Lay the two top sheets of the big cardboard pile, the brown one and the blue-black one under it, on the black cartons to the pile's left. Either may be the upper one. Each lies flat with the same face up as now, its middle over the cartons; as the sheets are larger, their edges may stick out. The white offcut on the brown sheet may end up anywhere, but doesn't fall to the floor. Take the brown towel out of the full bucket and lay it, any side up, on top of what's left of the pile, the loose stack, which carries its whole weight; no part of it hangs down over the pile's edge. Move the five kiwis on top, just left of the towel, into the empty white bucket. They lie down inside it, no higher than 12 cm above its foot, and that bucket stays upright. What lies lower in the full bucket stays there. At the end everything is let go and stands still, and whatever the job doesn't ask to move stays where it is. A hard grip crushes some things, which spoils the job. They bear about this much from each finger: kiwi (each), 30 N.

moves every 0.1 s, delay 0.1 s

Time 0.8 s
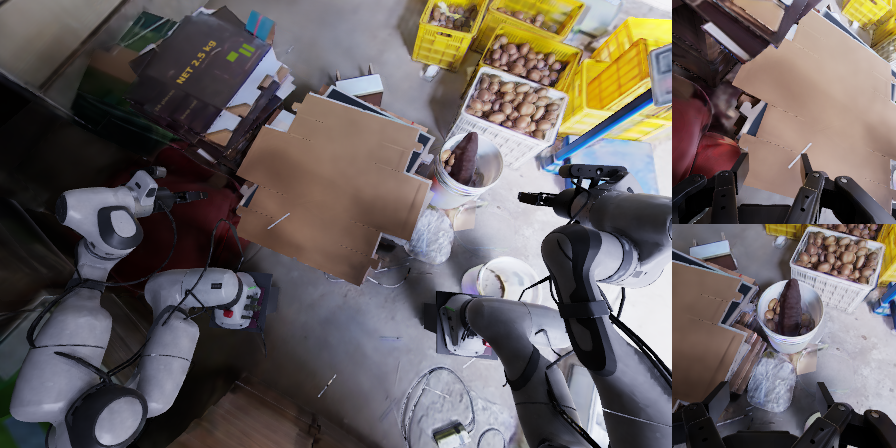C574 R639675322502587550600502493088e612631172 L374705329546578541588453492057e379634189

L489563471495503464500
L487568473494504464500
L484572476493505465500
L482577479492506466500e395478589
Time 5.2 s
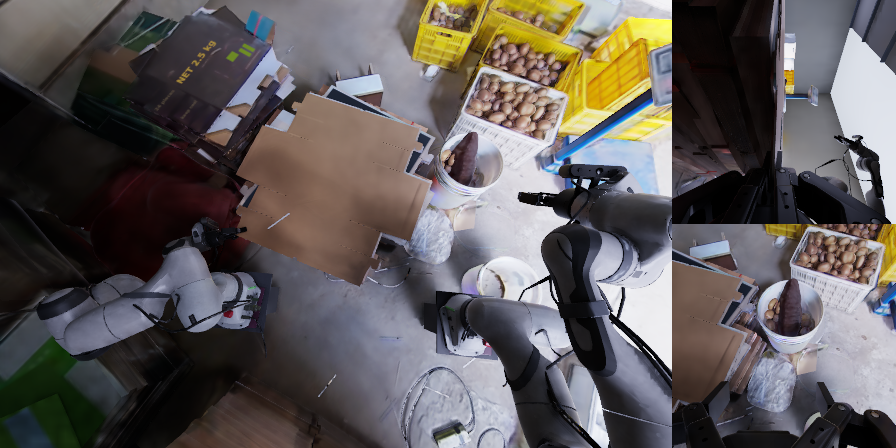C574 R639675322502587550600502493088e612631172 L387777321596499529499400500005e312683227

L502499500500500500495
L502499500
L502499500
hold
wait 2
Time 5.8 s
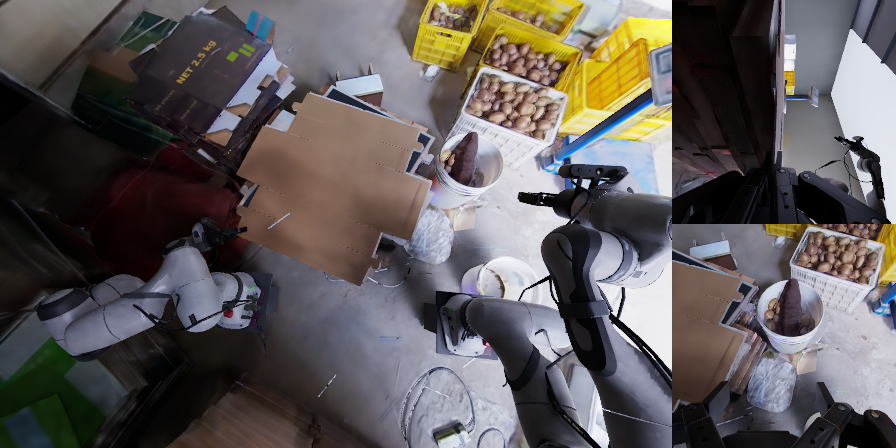C574 R639675322502587550600502493088e612631172 L387777321595500530500400500005e312682227

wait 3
L499494500
L499489500
L499478500
L499468500501500499495
L498456499502500499495
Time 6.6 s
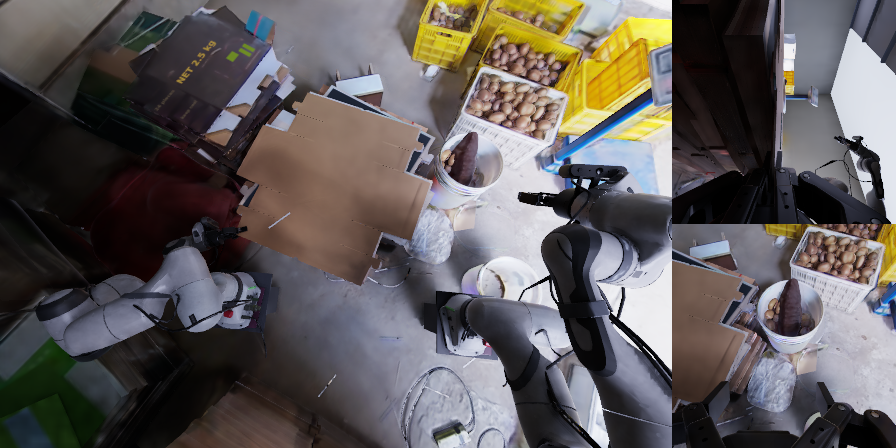C574 R639675322502587550600502493088e612631172 L388775321596499529500400500005e312681226

L498447498
L499442497502500498495
L500439496502500497495e514461479
L505443494502503496494e512466486
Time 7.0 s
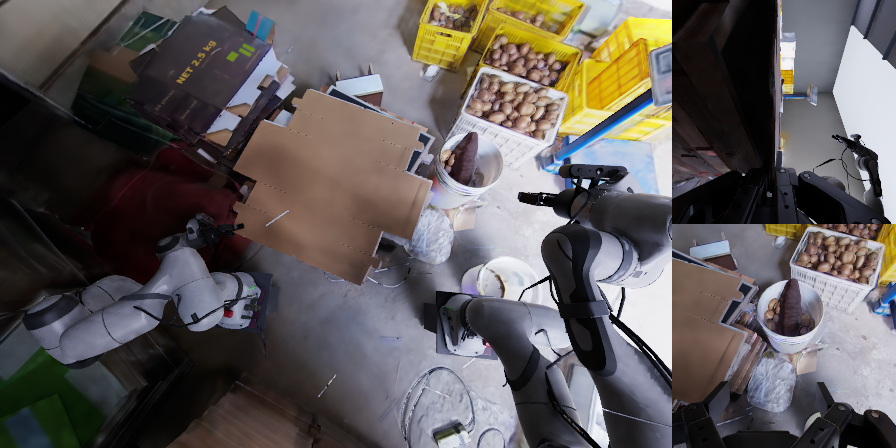C574 R639675322502587550600502493088e612631172 L388765322596501528502400499006e314674223

L511447492502506495494
L519457491502509494494
L524466490502512493494
L529474491502514493494
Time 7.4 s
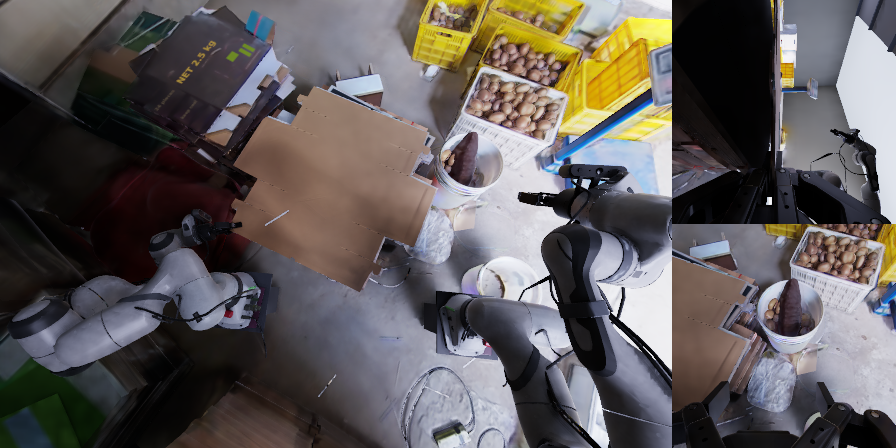C574 R639675322502587550600502493088e612631172 L390755320597503523504400499006e316667221

L531479491502516493494
L531470492502516494494
L530460493502516494494
L521436494502512494494
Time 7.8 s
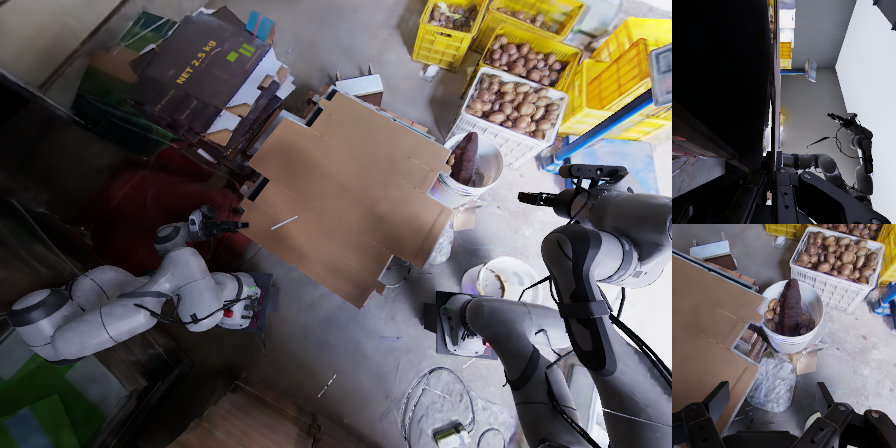C574 R639675322502587550600502493088e612631172 L401751319600502509502400499006e314664227

L512418493501508494494
L504405493501504494494
L498398492500501494494e537455453
L497397492500499495494e542459447
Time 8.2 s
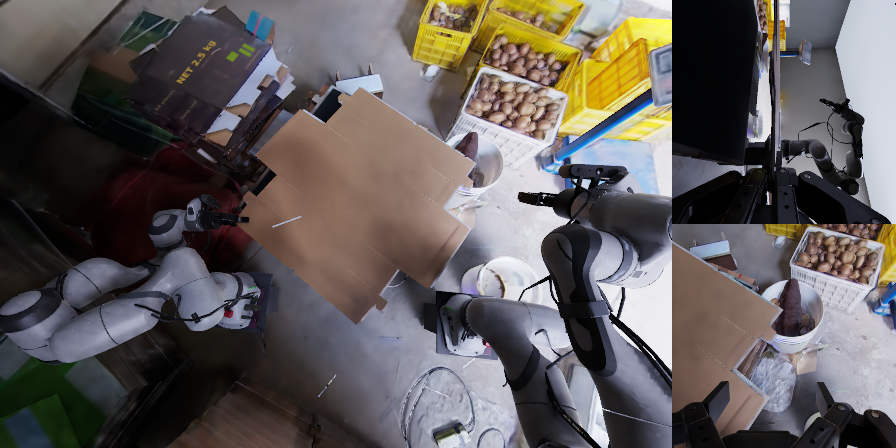C574 R639675322502587550600502493088e612631172 L405730319600502500502400498006e319656224

L497398492500499494494
L498397494501498493494
L499397496501499492494
L499421497501499492494
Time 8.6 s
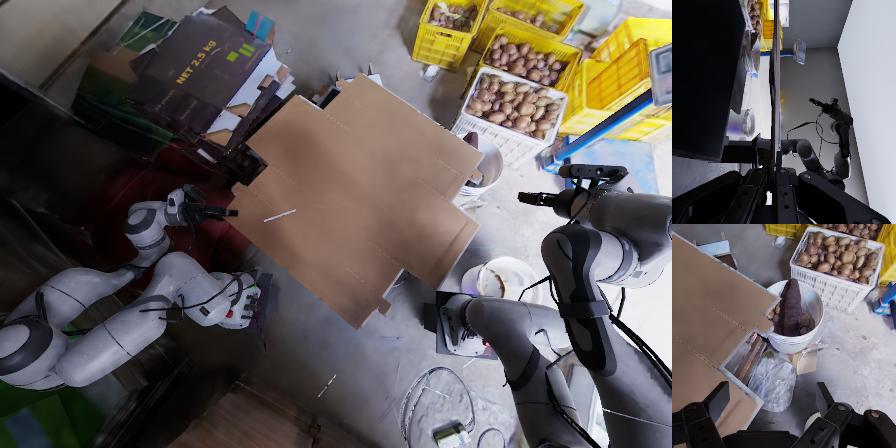C574 R639675322502587550600502493088e612631172 L404707318600504501504400499006e329647213

L498446498502500492494
L498464499502500491494
L497471500503500490494
L497471501503500489494
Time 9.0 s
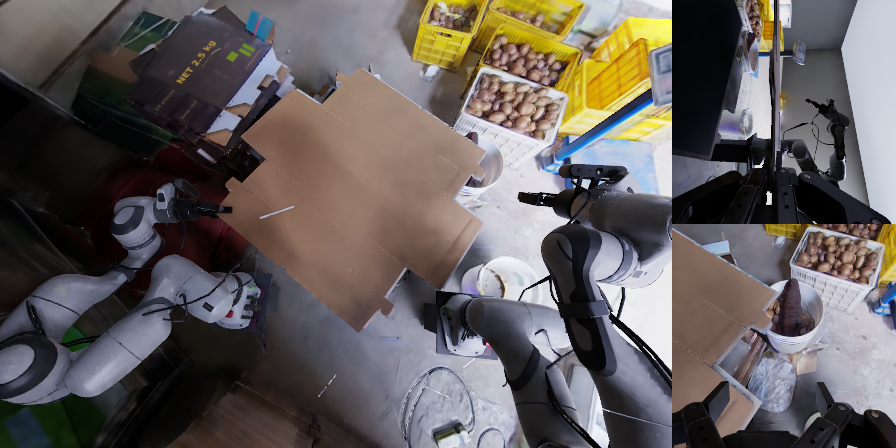C574 R639675322502587550600502493088e612631172 L405698317600506501506400500006e335644207

L497471501503500489494
L496474502503500491494
L495480502503499493494
L495489502503499496494
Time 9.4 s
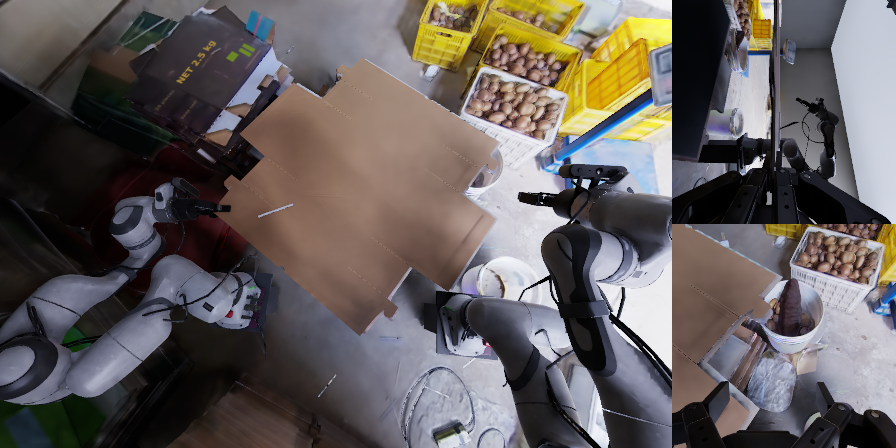C574 R639675322502587550600502493088e612631172 L405693317600499501499400499006e335645206

L496496501
L498501500
L499503500
L500504499
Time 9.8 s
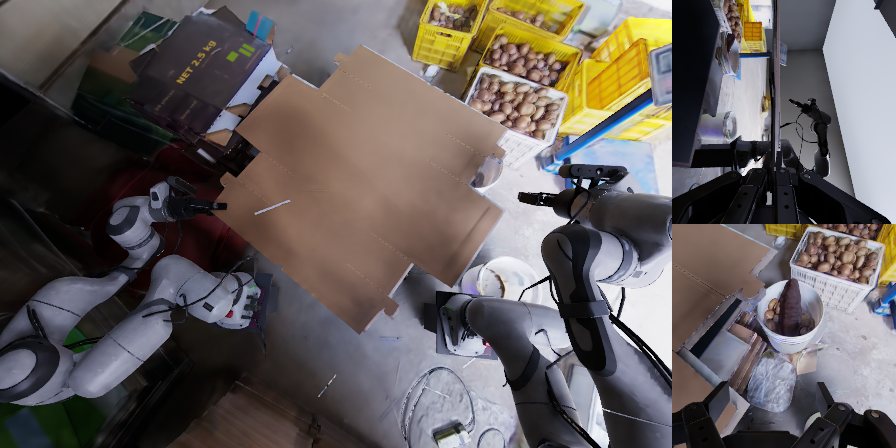C574 R639675322502587550600502493088e612631172 L404690318600496502496400497006e334647205

L501504499
L501504499
L501504499
L501504499
L501504499
L501504499
L501504499
L501504499
L501503499
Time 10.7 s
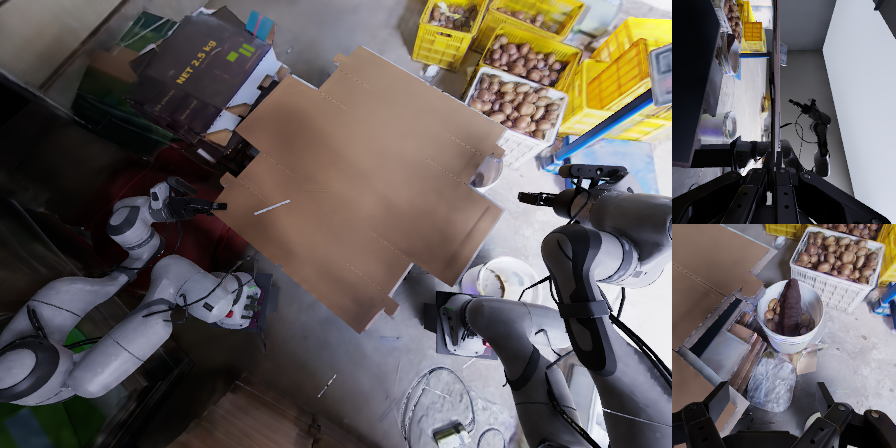C574 R639675322502587550600502493088e612631172 L404690318600496502496400498006e334647205

L501502499
hold
L496501501500499500494
L490500503500498500494
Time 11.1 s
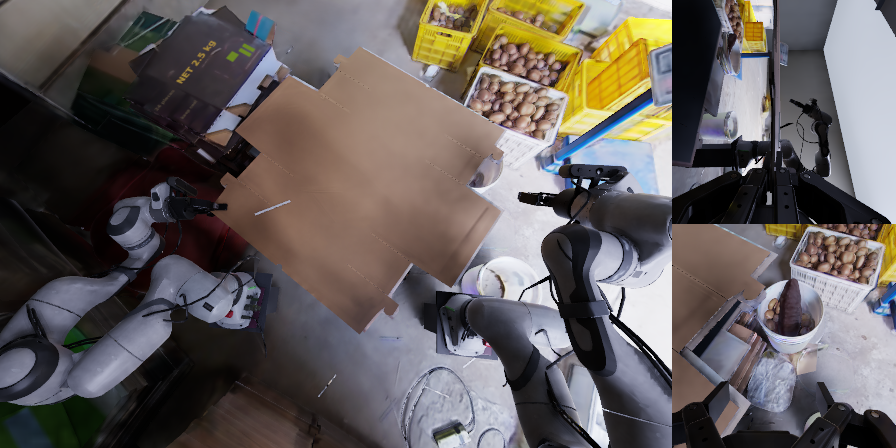C574 R639675322502587550600502493088e612631172 L404691318600497502497400498006e335647205

L480500506500495500494
L470500508500493500494
L459500511500490500494
L452499512500488500494
L449499512500487500494
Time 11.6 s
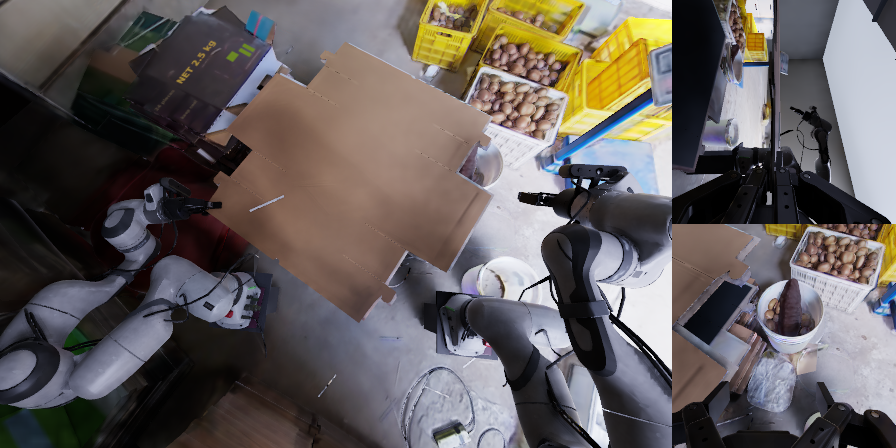C574 R639675322502587550600502493088e612631172 L397691320600497509497400498006e336647203

L449498511500486500494
L451498510500486500494
L454498509499486500494
L457498509499486500494
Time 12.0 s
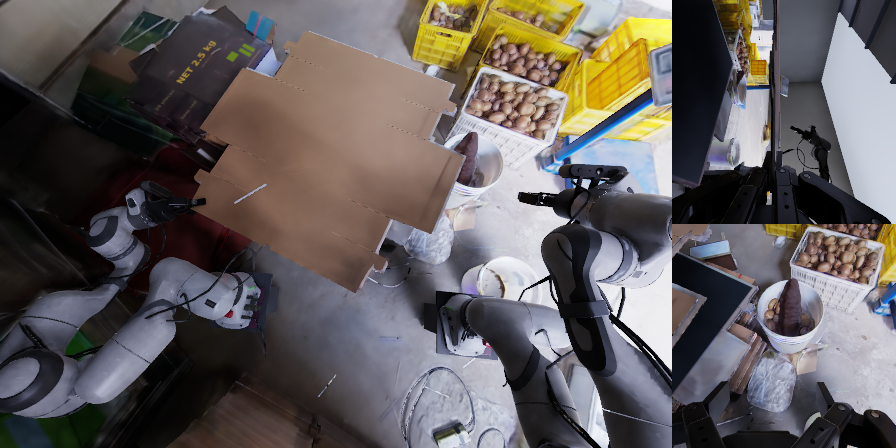C574 R639675322502587550600502493088e612631172 L381692323597497525498400497006e341647199

L459498510499485500494
L461498513499484499494
L462497515499483499494
L464497517499482499494
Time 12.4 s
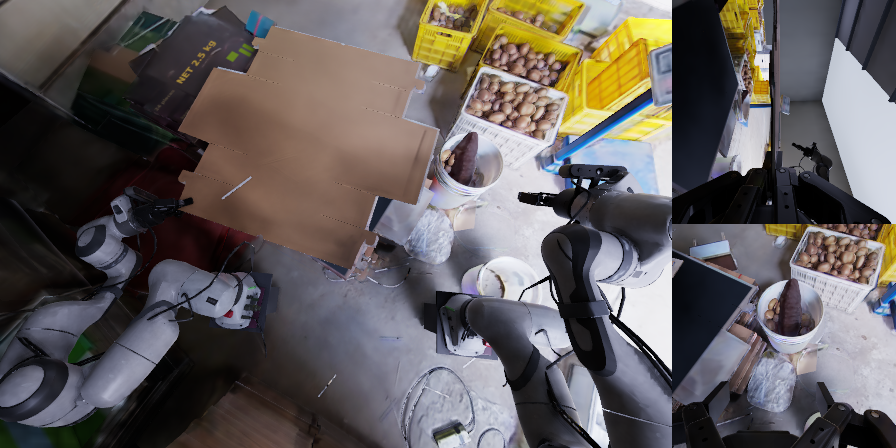C574 R639675322502587550600502493088e612631172 L370693324593498537499400497006e345647195

L466495518500481498494
L468494519500480498494
L471494520500480498494
L475494520501480498494
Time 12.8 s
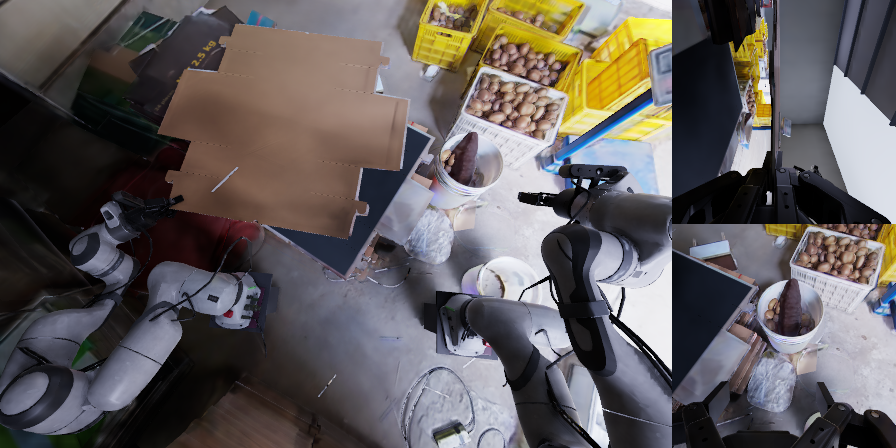C574 R639675322502587550600502493088e612631172 L361694328585498552499400498006e349647192

L479494520501480498494
L483493522501480499494
L485492523501479499494
L487492524502479500494
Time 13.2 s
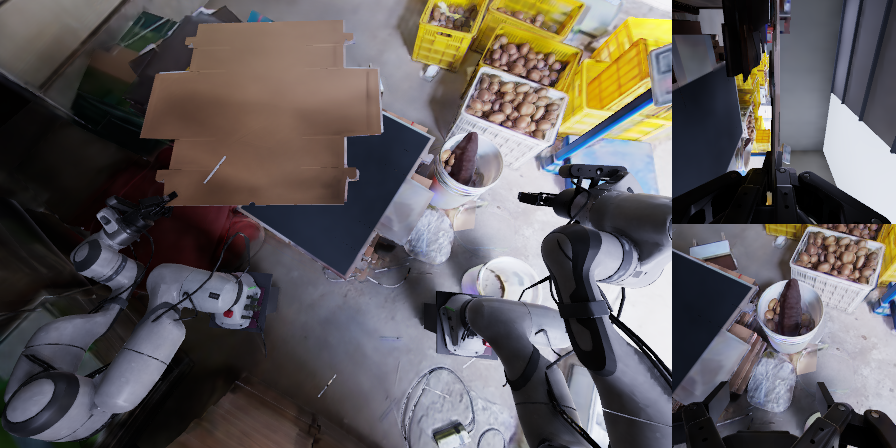C574 R639675322502587550600502493088e612631172 L356695332576498565499400499006e354647189

L488491525502478500494
L490490527502478500494
L492489529503478499494
L494489531503478499494
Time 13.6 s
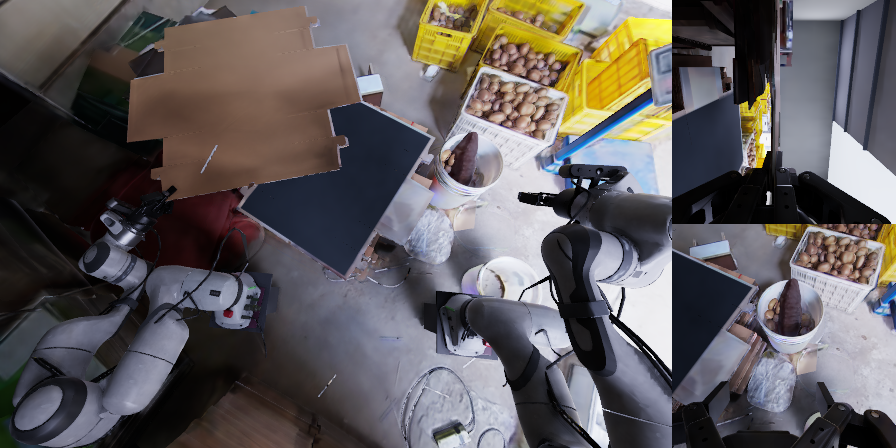C574 R639675322502587550600502493088e612631172 L353696338562499578500400500006e358648187

L494489533503477500494e498531486
L495488525503483500494e498527489
L495487515503489500494
L496486508503495500494
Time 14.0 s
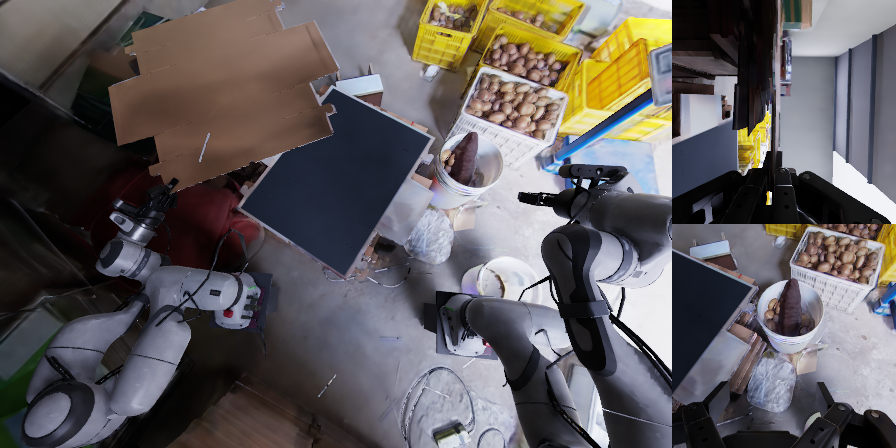C574 R639675322502587550600502493088e612631172 L353697346546499589499400499006e358652185

L494486506503496501494
L494486505503497501494
L494487505503497501494
L496488504503498501494
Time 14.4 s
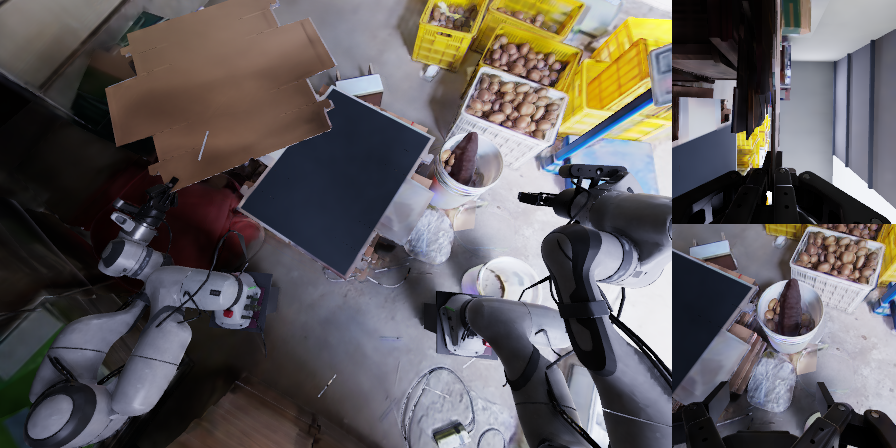C574 R639675322502587550600502493088e612631172 L352696347545499589499400499006e358654184

L498491503
L500494502
L501498501
hold
